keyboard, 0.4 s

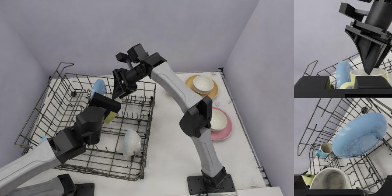R -128 611 430, -81 57 -13, 41 71 57, 49. L -203 570 371, -3 22 98, 82 56 -10, 8. Camera 844, 0 82 57, 100 0 0

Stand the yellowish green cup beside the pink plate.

R> f2 L> x8
